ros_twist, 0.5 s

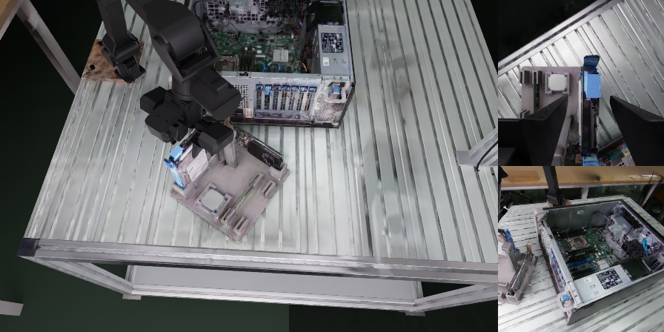R 376 -106 157, 4 -33 -94, -99 -11 -1, 52. Camera 710 -277 749, -31 34 -89, 74 67 0

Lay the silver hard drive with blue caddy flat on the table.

twist: {linear: {x: 0.001, y: -0.008, z: -0.015}, angular: {x: -0.02, y: 0.01, z: 0.01}}
gripper: {position: 0.051}
